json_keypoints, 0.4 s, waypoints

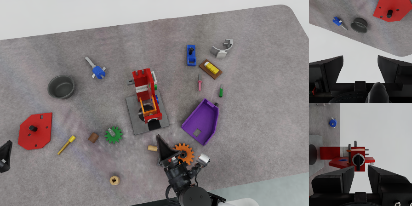R 285 -34 178, 96 29 1, -1 0 100, 24. L 309 364 250, 79 -15 -60, -9 94 -34, 62. Camera 162 1 748, 38 -6 -92, -16 -99 0
{"right": {"points": [169.7, -68.8, 176.9, 284.8, -34.2, 155.4, 284.5, -34.1, 199.7]}, "left": {"points": [214.7, 382.0, 321.9, 305.4, 402.7, 235.8, 312.6, 326.2, 263.9]}}

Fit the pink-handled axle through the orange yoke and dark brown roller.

{"right": {"points": [147.8, -77.3, 200.7, 258.6, -42.5, 162.8, 257.7, -24.1, 204.1]}, "left": {"points": [214.6, 381.9, 321.9, 305.3, 403.0, 235.6, 312.6, 325.7, 264.0]}}
